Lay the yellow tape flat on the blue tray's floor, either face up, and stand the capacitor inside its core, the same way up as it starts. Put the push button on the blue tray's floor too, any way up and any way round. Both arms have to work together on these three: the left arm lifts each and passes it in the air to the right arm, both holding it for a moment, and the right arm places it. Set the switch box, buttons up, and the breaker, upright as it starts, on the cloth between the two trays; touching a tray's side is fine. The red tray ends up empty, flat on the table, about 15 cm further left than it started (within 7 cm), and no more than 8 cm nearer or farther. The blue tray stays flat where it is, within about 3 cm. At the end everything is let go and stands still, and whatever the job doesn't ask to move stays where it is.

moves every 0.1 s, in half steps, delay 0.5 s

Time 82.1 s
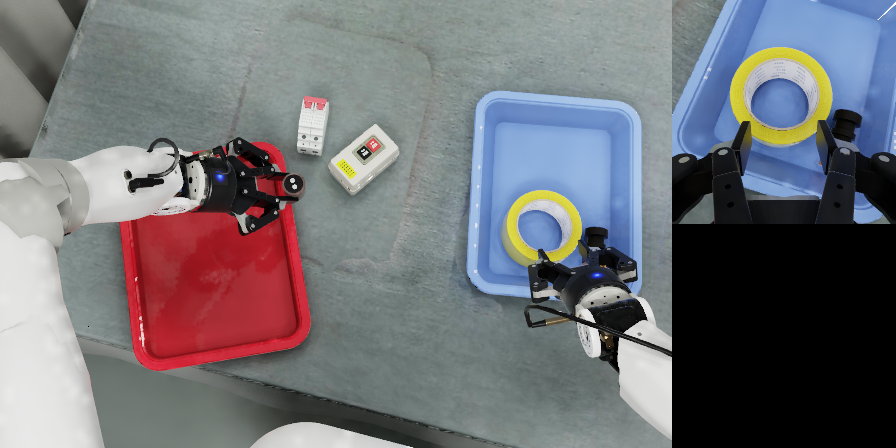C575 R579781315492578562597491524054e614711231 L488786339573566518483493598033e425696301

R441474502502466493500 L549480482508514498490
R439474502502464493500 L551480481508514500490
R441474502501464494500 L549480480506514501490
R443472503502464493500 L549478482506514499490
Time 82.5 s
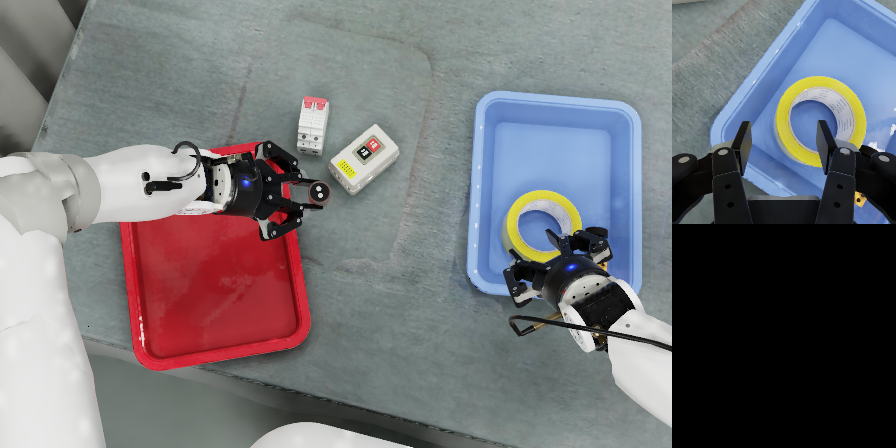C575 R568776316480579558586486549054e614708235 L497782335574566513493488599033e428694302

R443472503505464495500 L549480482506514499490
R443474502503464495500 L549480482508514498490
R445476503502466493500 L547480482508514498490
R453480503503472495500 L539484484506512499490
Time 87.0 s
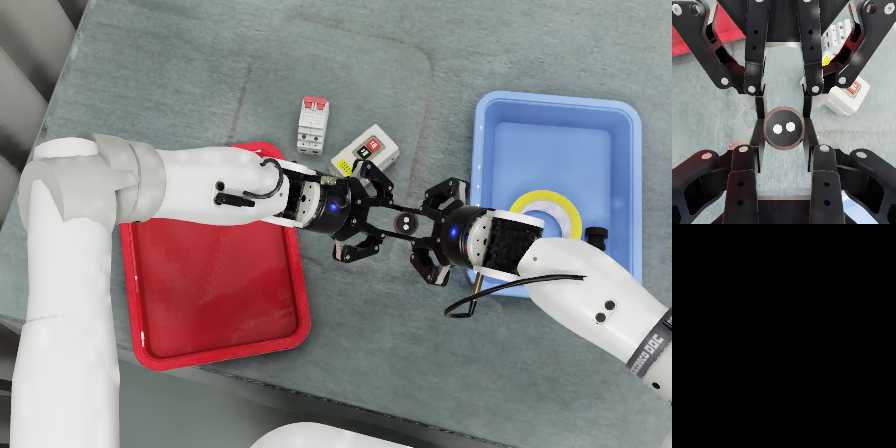C575 R527768320452581534523473594033e598707258 L526772322577564500522474594033e443689306

L502500501500502500521
L502500501500502500521
L500500500500502500517
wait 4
L488492501
L478482501
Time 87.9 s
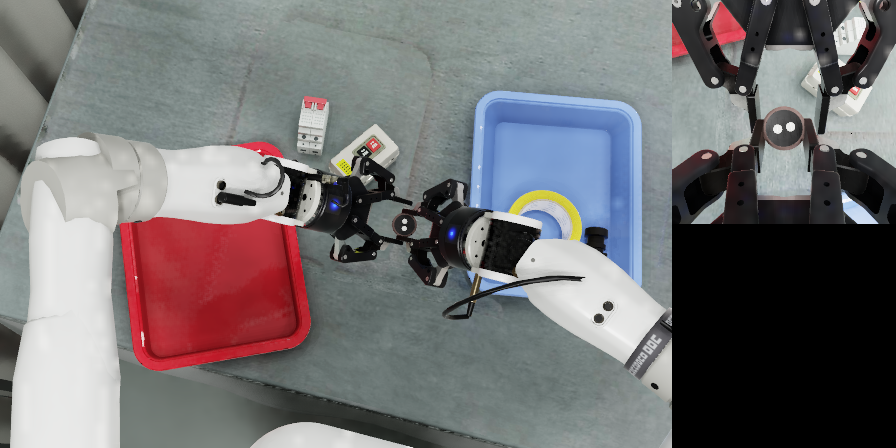C575 R526768320452581534522474594033e597707258 L526772323577564499522474594052e443689306

R507500502498502500490 L454472499500494500505
R511502502498504500490 L439468496500488500505
R519504504498510500490 L433482494497478503500
R528506506496516501490 L433496487495472503500
R532508505497518503490 L436510481495466503500
R534508506497518503490 L437518478495462503500
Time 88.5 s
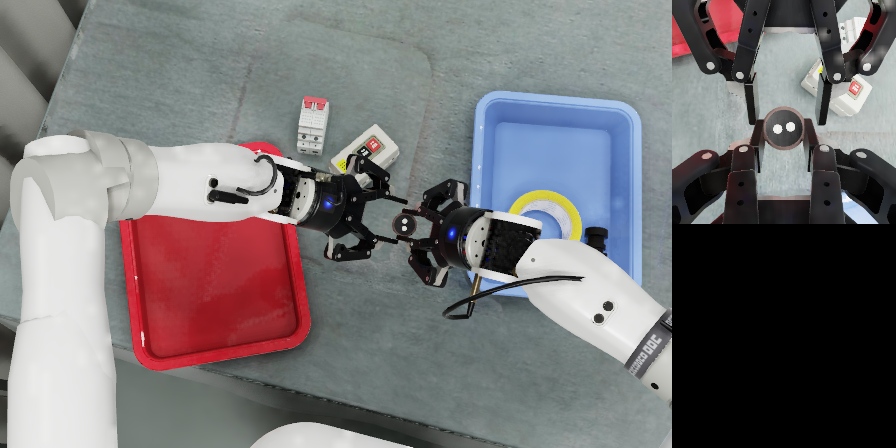C575 R527768320452581534523474594033e598707258 L523769322577564499522474594053e439687305

R534510504495518503490 L440522471491464504500e439526476
R534508506497518503490 L438524472491464504500e442530473
R536510506497518503490 L440522473492462502500
R536510506495520503490 L439524470490462502500
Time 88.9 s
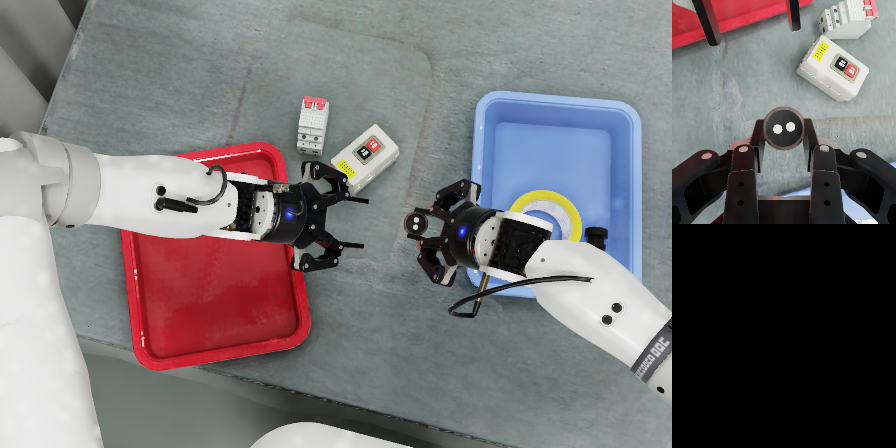C575 R531769321455581536530476592033e599707257 L510766321575565511507476597056e426683303

R537510508495520503490 L439524470490462500500
R537508508497518503490 L440524471490462500500
R536508506497518503490 L440524471490462502500
R536510506497520503490 L440524471490462500500
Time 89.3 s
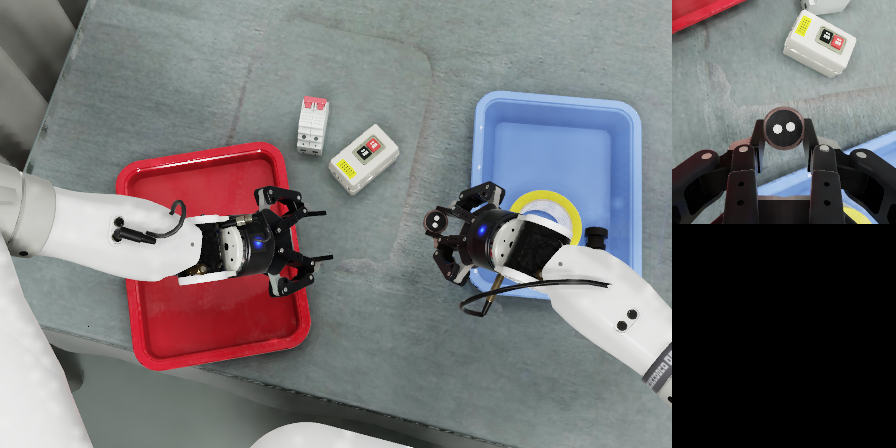C575 R538771322458582539542479588033e601708254 L498769317568568529480479596056e415687298

R536510506497520503490 L441524469490462500500
R534510506497518503490 L439524470492462500500
R536510506497518503490 L441524469491462498500e460540454
R536508506495520503490 L439526468490462500500e459542450
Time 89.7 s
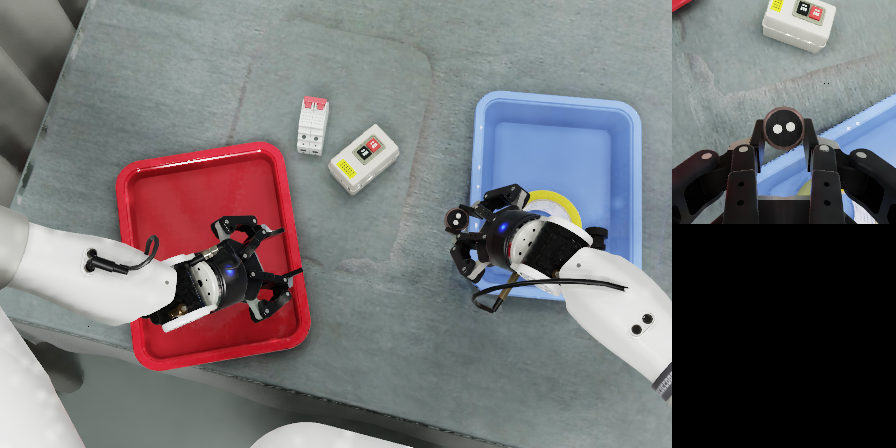C575 R545773323462582542554483582033e603709251 L486773312557570543454483587056e407692293

R536508506495520503490 L436528464490462500500
R534508506497518505490e503516485 L438526466489462498500
R536510506497518505490e502516483 L439526468489462498500
R536512504497520503490 L431528463490458500500e446590338
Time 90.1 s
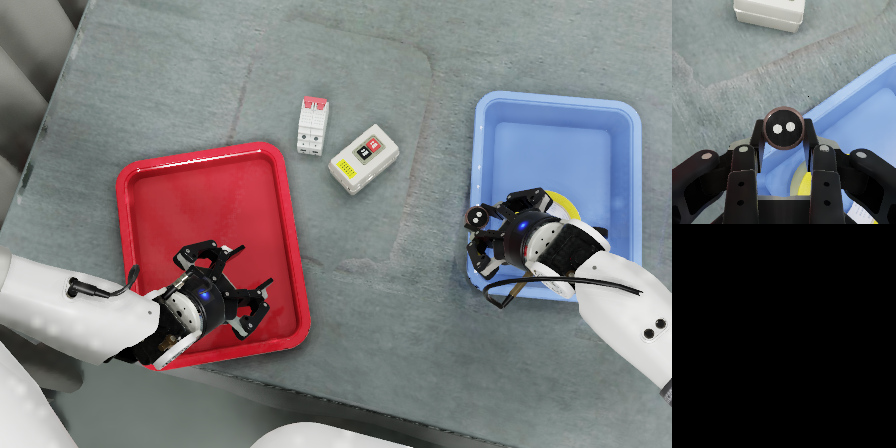C575 R552775324466583545565486575033e605710248 L474777308544572554432487572056e401698287

R536510506497520503490 L420536451488454501500e460586328
R534510506497518505490 L409540448486450501500e475572329
R536510506497518505490 L408542444485448499500e489558338
R536508506497520503490 L412542443485450497500e502544355
